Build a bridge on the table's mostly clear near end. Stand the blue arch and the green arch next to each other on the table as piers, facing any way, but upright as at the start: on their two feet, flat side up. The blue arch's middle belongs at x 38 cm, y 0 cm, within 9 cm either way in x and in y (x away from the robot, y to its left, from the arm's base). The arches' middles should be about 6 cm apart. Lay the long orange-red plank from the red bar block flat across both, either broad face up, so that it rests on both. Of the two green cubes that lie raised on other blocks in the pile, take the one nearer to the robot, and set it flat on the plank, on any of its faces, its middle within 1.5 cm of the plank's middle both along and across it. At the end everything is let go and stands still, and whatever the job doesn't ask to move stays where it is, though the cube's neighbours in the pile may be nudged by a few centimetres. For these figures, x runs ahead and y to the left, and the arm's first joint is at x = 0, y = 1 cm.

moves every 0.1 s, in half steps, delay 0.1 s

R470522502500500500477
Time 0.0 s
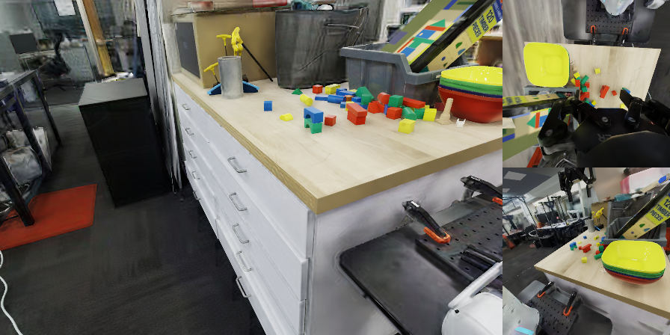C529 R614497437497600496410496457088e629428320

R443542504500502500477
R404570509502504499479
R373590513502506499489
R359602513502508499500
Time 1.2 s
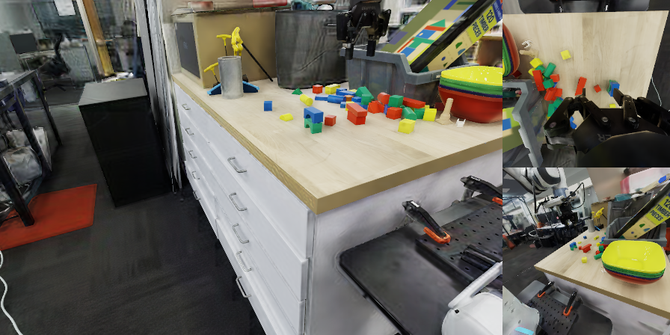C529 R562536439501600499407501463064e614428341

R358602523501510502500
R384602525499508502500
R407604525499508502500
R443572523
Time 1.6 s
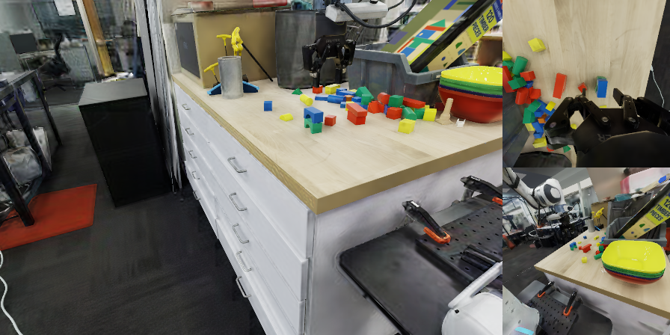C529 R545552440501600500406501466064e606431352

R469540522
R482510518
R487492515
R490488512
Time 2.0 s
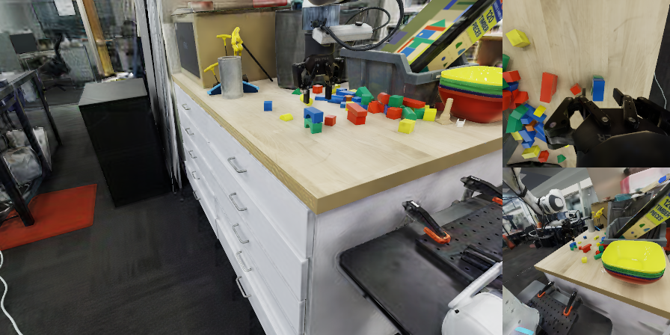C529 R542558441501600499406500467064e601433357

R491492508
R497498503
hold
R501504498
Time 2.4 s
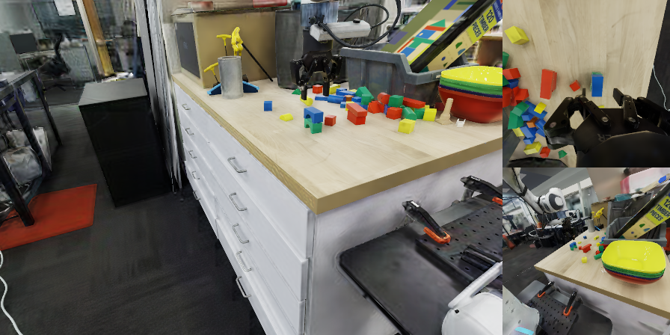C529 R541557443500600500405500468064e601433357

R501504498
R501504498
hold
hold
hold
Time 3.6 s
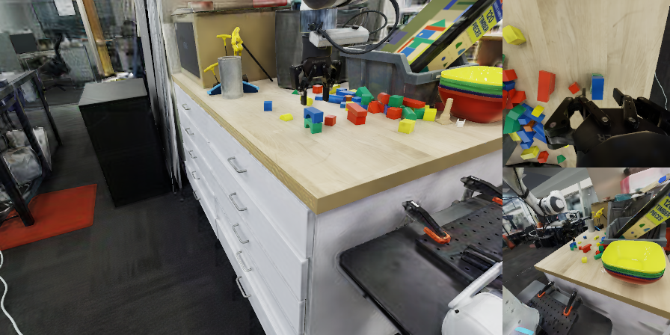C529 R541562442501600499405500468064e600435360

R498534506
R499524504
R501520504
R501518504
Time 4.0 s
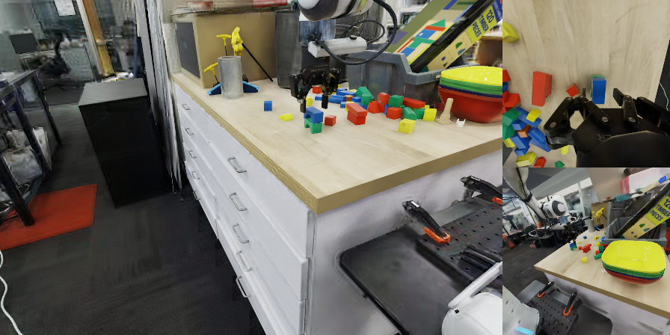C529 R541566443501600499405500468064e598436362

R501516502
R501516502
R501516502
R501514502
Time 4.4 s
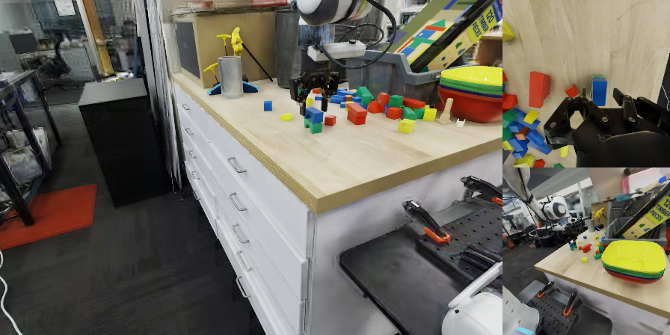C529 R540568443501600499405500468064e598437363

R502510501
R502508501502496501460
R502506501502496501460
R502504501504496501460
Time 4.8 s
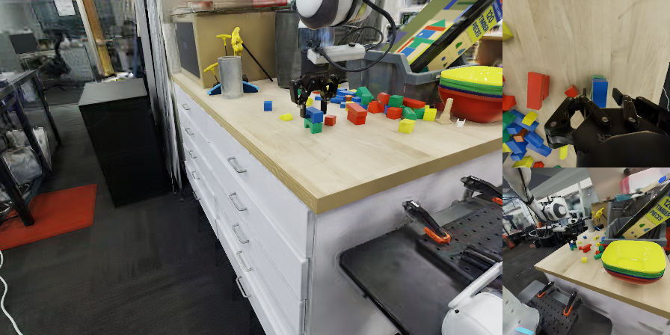C529 R540569443501600498405500468051e597437364

R501502502504496501460
R503502503504496501460
R504502499502496501468
R505504497502498501469
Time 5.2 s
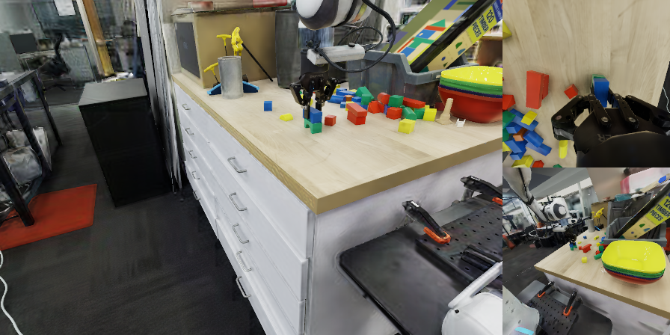C529 R540569443500600499406500467032e597437364

R505504497500498500469
R507504498
R507504498
R510486493
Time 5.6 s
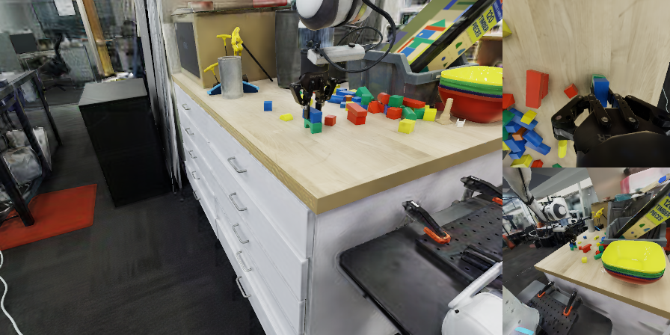C529 R540569443500600500406500467032e597437364

R514468487
R534446475500490500490
R553426461500482500490
R576436447500474500490
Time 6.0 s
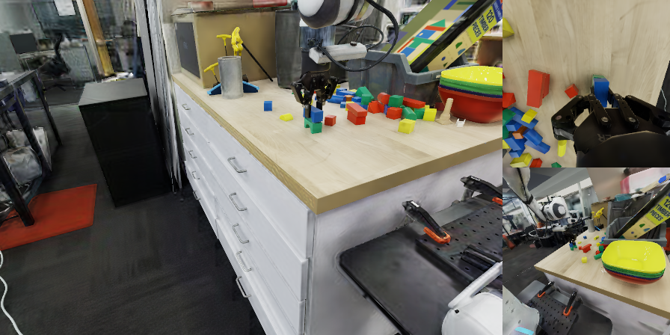C529 R541567442500600500407500462032e599435361

R592452435499470498490
R600472427497468497490
R580484440496476499490
R577490443498476499490
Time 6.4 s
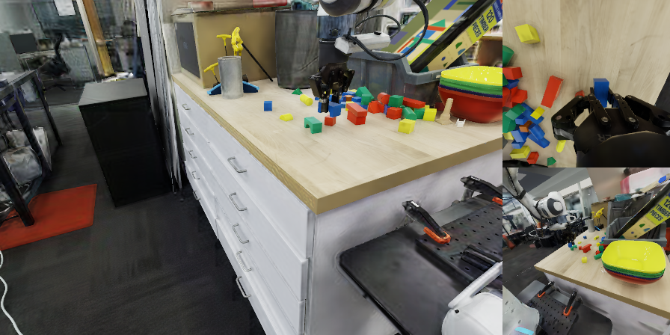C529 R553563434501600500414501448032e606431353

R576496445499474502490
R581500444501470502490
R568496453501478504490
R557506460501478504490
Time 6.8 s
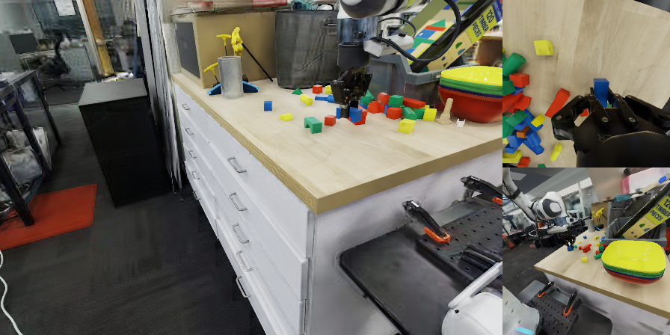C529 R564566427502600499423501437032e610429347

R545514467501480504490
R537522473501480504490
R531520480501484504490
R520518489501492504490
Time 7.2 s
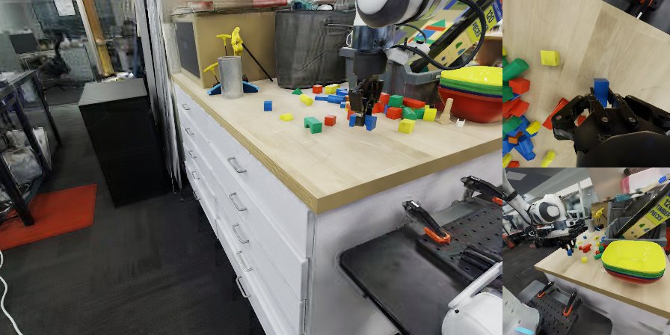C529 R570570422502600500430501428032e612428345

R511514497
R503512503
R502508507
R500510508
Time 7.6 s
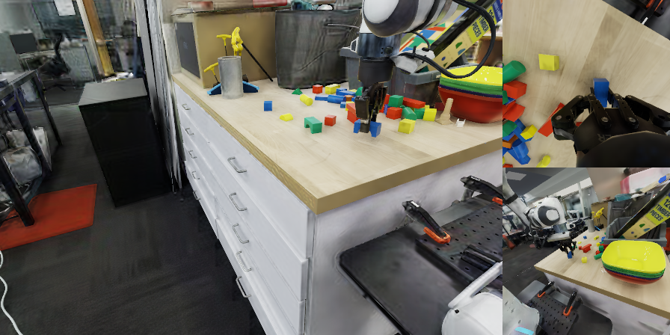C529 R571573421501600500432501427032e612429345

R500512508
R500510508
R500510508
R500510508
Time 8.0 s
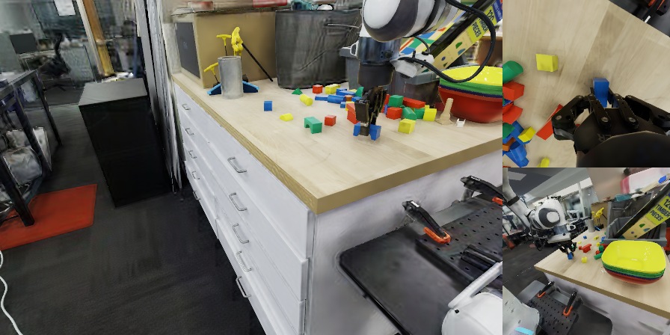C529 R571575421501600500432501427032e611429347

R500508508
R500508508
R500504508499502502533
R500500508499502502533
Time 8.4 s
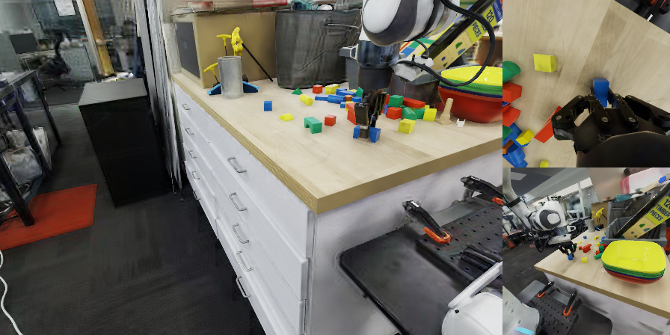C529 R571577421501600500432501427032e610429348

R500498508499502502533
R500498508499502502525
R500498508499502502515
R500498508499502502506
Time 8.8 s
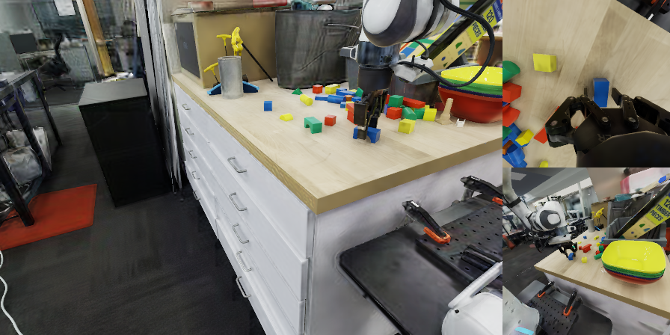C529 R571577421501600500432501427065e610429348

R500498508
R500498508
R498498506
R498498506
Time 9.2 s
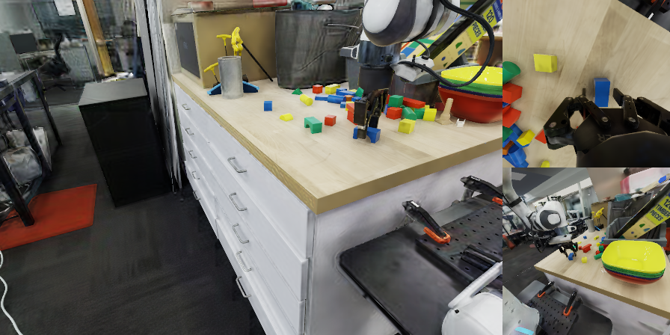C529 R571576422500600500432500427064e610429348

hold
hold
hold
hold
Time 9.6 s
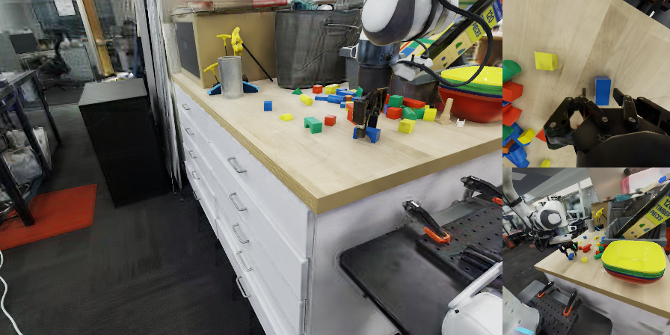C529 R571576422500600501432500427064e610429348

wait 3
R501478498
R501458498
R501436496
R502416494
R484410506500510500490
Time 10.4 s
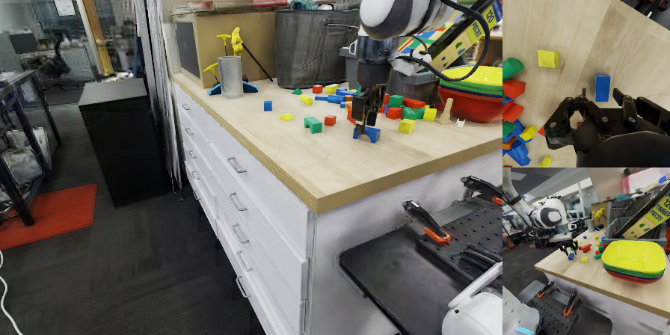C529 R570572423500600500432500427064e611429346

R466412517500520500490
R430436540501538498493
R398460558499552498500
R373484571497560497500
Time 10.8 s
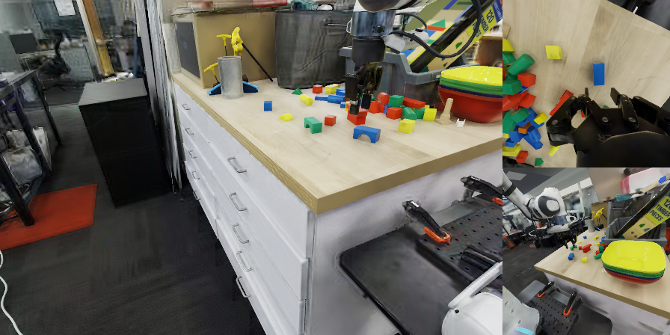C529 R563560429498600502422500437054e611429345

R361504583495564496500
R374532576495554496500
R393552567495542494500
R431548543495526494500
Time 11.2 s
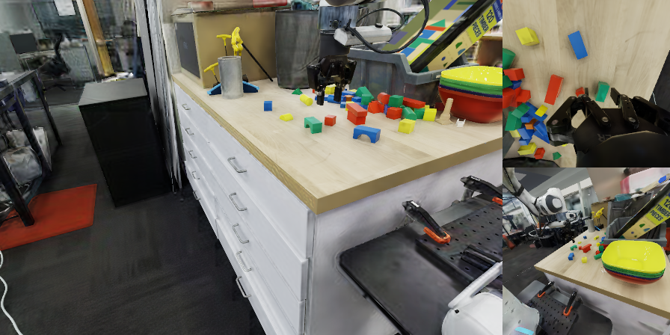C529 R546561440497600501408498460054e604432354

R460532524498514493500
R480514511500508494500
R489498503502506494500
R494494498502504494500
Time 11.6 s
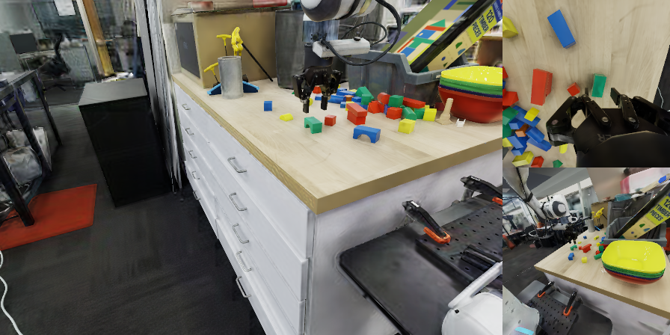C529 R541566444498600499406498465054e599436362

R495494494502502494500
R498496493
R498498493
R502498494
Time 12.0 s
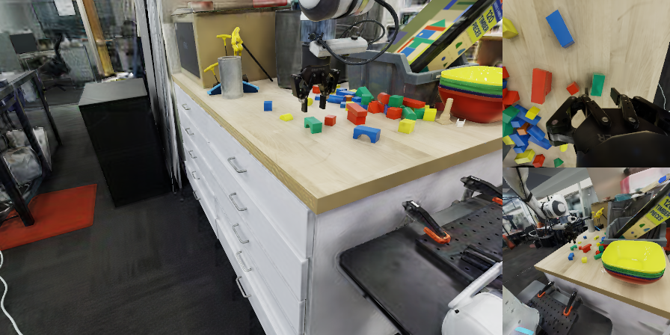C529 R540565443500600500406500466054e599436362

R503498497
R504498499
hold
hold
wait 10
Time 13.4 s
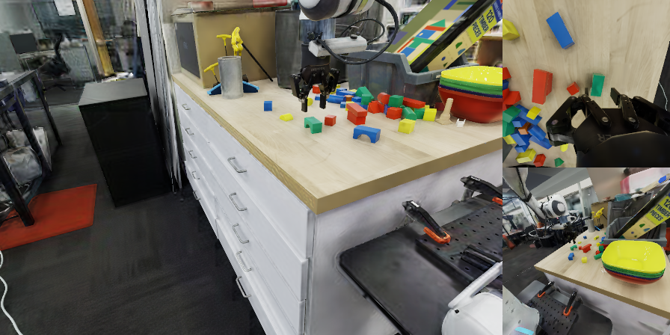C529 R540565443500600500406500466054e599436362

R501520498500512500500
R501536498500524500500
R499538498500524500500
R496546501500516500500
R490548505501510502500
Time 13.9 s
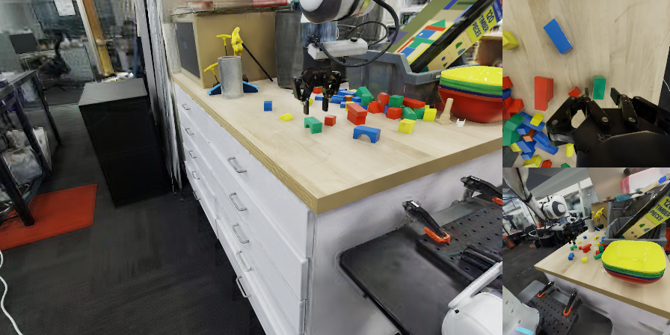C529 R542567442502600498403501475054e598436362

R487548509503506503500
R486540511505504504500
R486536511505504504500
R486534511505504504500
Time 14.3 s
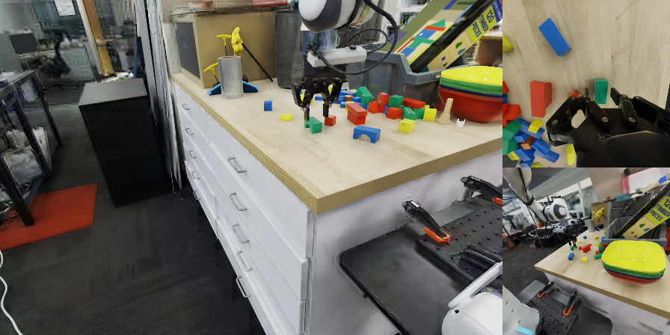C529 R542571442502600498403501476054e597437364

R487532509505504504500
R487532509
R487532509
R487528509
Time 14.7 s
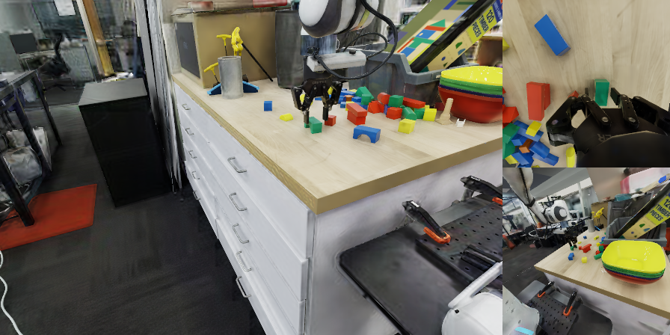C529 R542573442501600498403501476054e597438365

R487526509
R487522509503502503460
R487520509503502503460
R487518509503502503460
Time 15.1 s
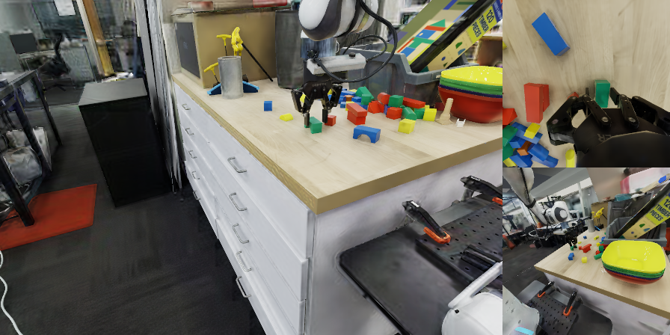C529 R542575442501600498403501476041e596438366

R487518509505502504460
R488516507503502503469
R491516504502502501471
R491516502502502501471
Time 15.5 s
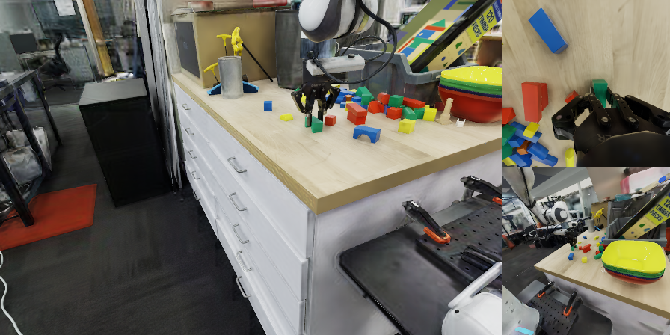C529 R542575443501600499403500477030e596438366

R491516502502502501471
R493516502
R494516500
R496516501
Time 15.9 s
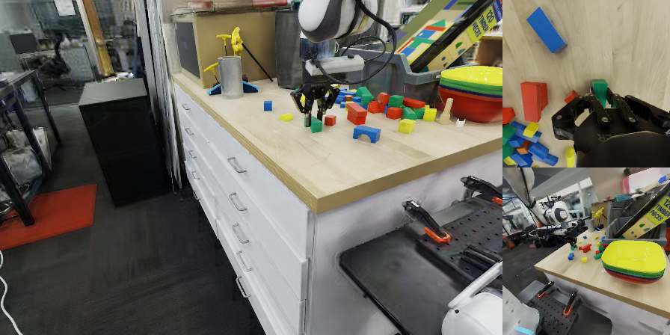C529 R541575443500600500403500477030e597438365

R496516499
R496516499
R500498494
R503480488
R510450480500490500490
R515420469500482500490
R533414445500470500490
R550418421498464499490
R558434409496464499490
R563454398496462499490
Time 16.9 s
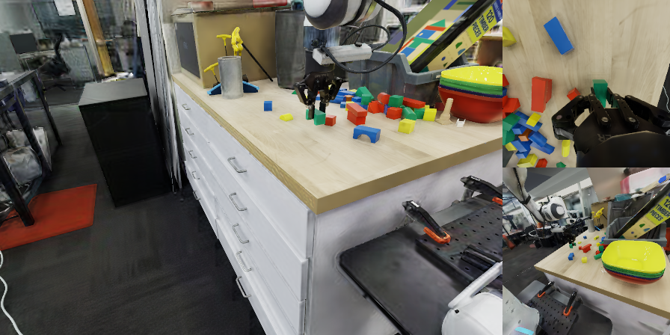C529 R544567438500600502407500464030e601434358

R566466394496460499490
R563474398496462499490
R561476397498462501490
R561478399499462504490
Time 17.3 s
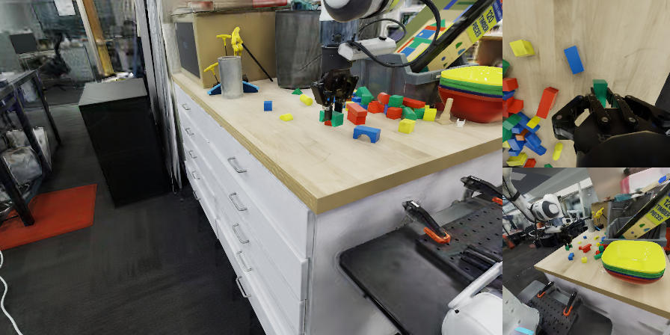C529 R552565425502600500415502448030e607430348

R555480405501464504490
R545496417501464504490
R537508431500468506490
R527516443500472506490
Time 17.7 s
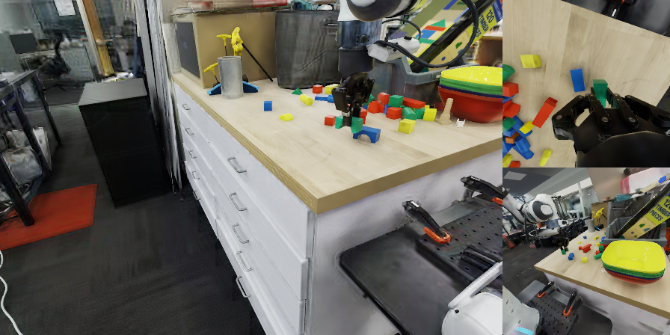C529 R560567414503600499425502434030e612428341

R520512460500478506490
R511512476501486504490
R504510487501492504490
R500508494501494504490
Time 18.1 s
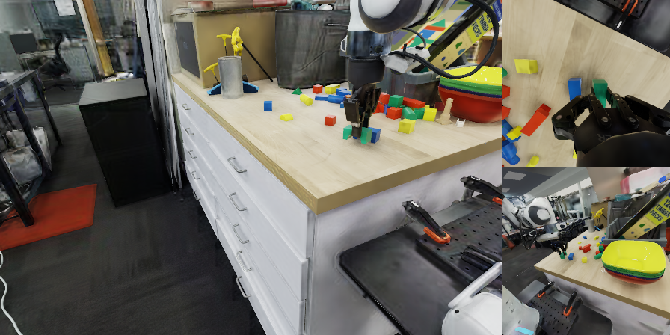C529 R562571409502600500430501428030e613428339

R499506496501496504490
R499508498
R496510499
R496508499
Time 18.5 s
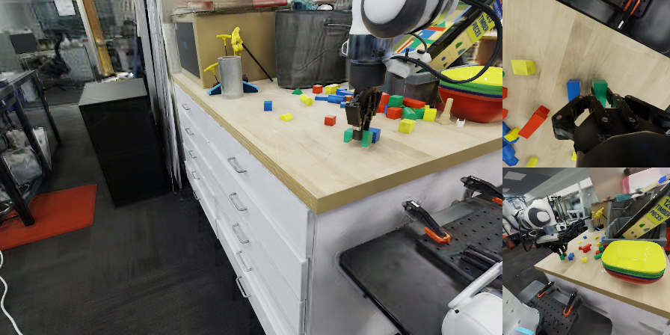C529 R562572409502600500430501428030e612428340

R496508499
R496508499
R496506499
R498506499
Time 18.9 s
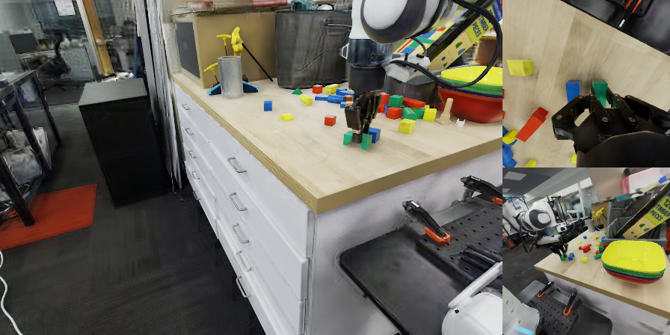C529 R562574409502600500431501428030e611428341

R498502499499498504525
R498500499499498504525
R498498499499498504525
R498498499499498504517
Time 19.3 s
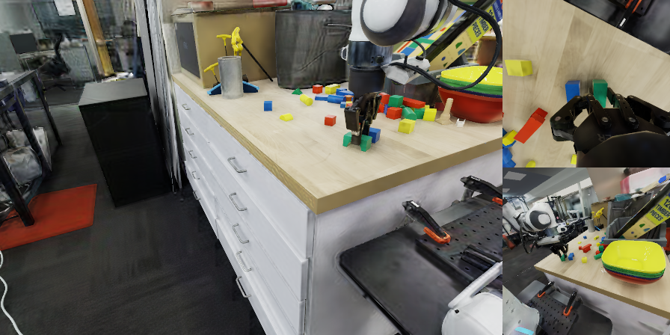C529 R562575409502600500431501428046e611428342

R498496499499498504508
R498496499
R498496499
R500496500
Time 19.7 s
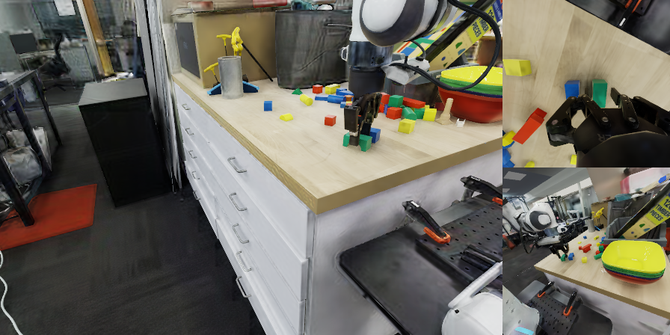C529 R562575409501600500431500428054e611428342

hold
hold
hold
hold
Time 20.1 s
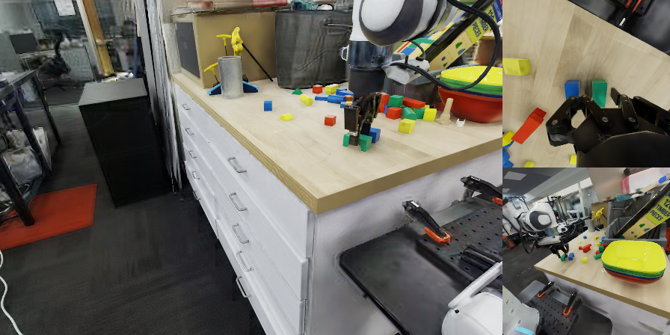C529 R562575409500600500431500427054e611428342

hold
hold
hold
hold
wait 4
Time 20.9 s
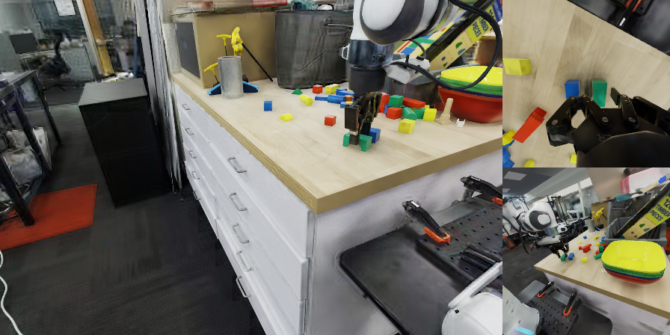C529 R562575409500600500431500427054e612428341

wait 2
R500480500
R500460500
R501438498
R503422497
R508416521499512498510
